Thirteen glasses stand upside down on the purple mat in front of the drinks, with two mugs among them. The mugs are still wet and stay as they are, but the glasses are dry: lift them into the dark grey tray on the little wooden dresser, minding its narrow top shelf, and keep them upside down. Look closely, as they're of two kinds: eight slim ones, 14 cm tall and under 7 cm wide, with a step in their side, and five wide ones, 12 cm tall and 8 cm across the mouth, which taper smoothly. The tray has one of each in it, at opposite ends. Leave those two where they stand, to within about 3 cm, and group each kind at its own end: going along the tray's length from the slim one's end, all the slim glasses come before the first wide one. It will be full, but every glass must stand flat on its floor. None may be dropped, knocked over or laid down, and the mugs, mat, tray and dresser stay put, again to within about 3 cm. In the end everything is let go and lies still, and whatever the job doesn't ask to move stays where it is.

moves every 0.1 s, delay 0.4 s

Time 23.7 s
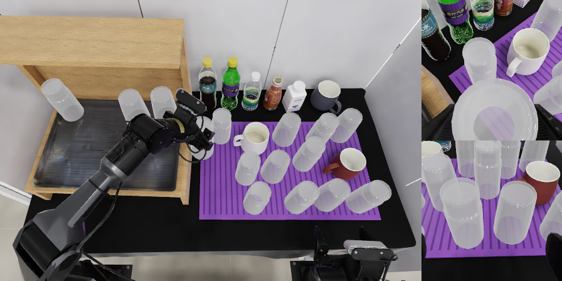C562 R578670279503549587600501496101 L493654342542576550577500436060

L455487504503488499490
L455486504504488499490
L454486504504487499490
L454486504504487499490
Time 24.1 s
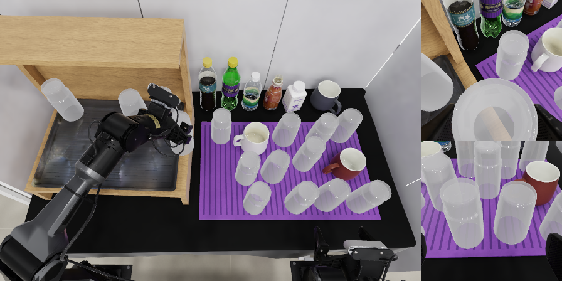C562 R578670279503549587600501496101 L478651343535576555584500446060

L454485505504487499490
L454486505504486499490
L454487504504486499490
L454488504504486499490
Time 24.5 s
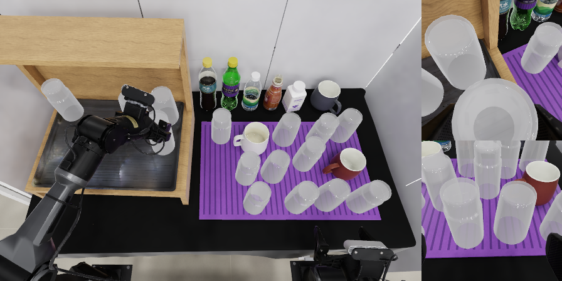C562 R578670279503549587600501496101 L464651344527576558591500458060

L455488505505486500490
L456488509505486500490
L456487512505486500490
L458486517506487500490
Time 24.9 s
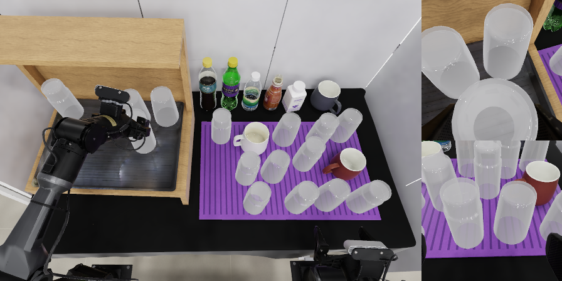C562 R578670279503549587600501496101 L449651346518577562596500472060

L460485523506487500490
L465484531506489500490
L468483536507490500490
L479483526507494501490
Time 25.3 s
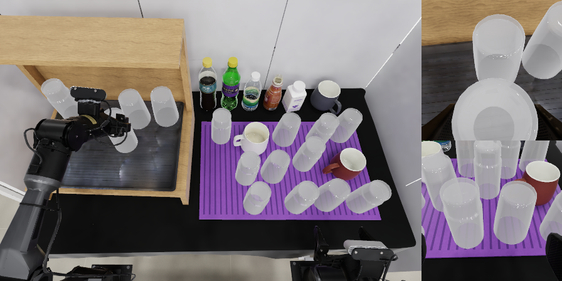C562 R578670279503549587600501496101 L434652347508577563599500487060

L485483526506495501490
L489483527506497500490
L489483528506497500490
L492485519505498501490
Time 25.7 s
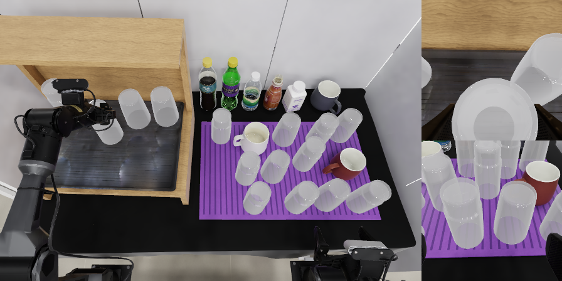C562 R578670279503549587600501496101 L422653355500577564600500499060

L495485516505499501490
L497485515505499501490
L498484515505499501490
L498485514505499501490
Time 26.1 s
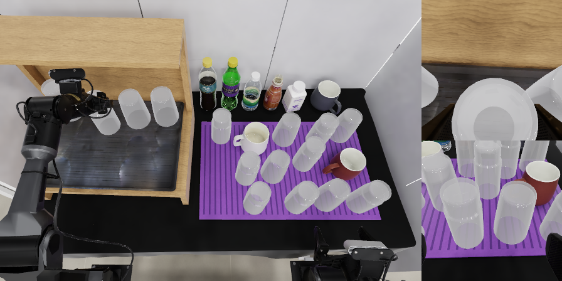C562 R578670279503549587600501496101 L419653363498576564600500503060

L498485512504499501490
L499485511504500501490
L499484510504500501490
L499484510504500501490
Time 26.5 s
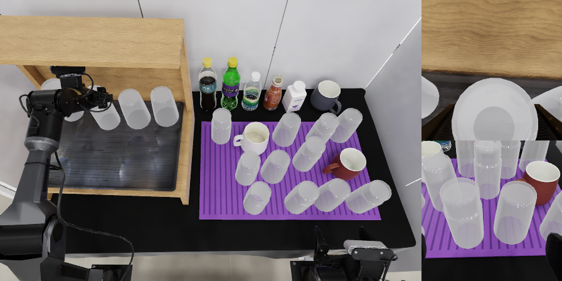C562 R578670279503549587600501496101 L418654368498576565600500503060

L499484507504500501490
L499484504505500501490
L499484502505500501490
L499484501505500501490
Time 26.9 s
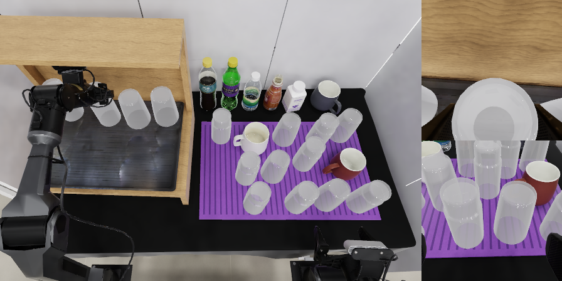C562 R578670279503549587600501496101 L418654371498576565600500504060

L499484501505500501490
L499484501504500501490
L499485501504500501490
L499486501504500501490
L499491500
L500494500
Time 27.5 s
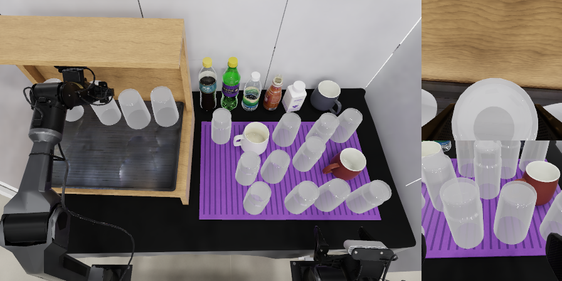C562 R578670279503549587600501496101 L418654372498576565600500504060

L500497501
hold
hold
hold
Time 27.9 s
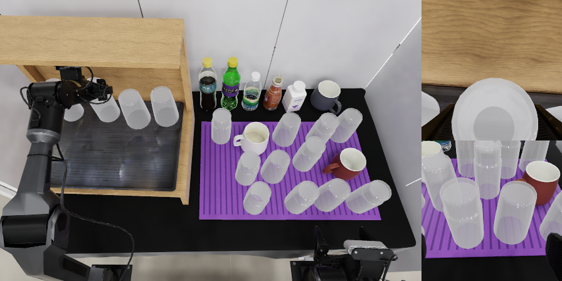C562 R578670279503549587600501496101 L418651372498574567600500504060

hold
L500505503
L501509505
L501512506
L501516506
L501518505
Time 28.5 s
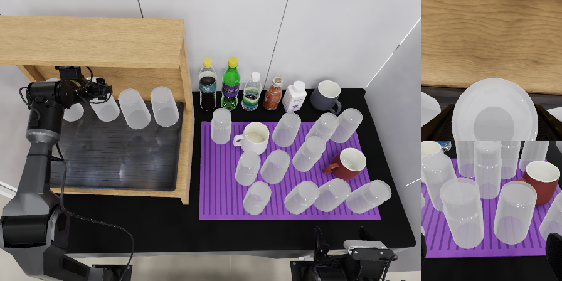C562 R578670279503549587600501496101 L418651373497574567600500504060

L501519504
L501520503498500499490
L501519503
L501516502
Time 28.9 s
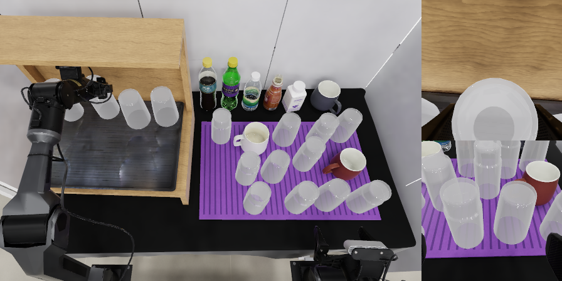C562 R578670279503549587600501496101 L418651374497572569600500504060

L500512501
L500510501
L500510500
L500510500
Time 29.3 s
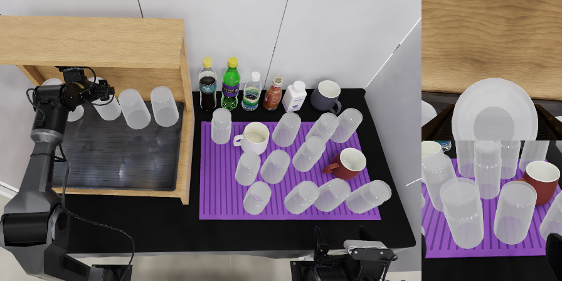C562 R578670279503549587600501496101 L418654375497572569600500504060

L500510500
L500508500
L500506500
L500503500
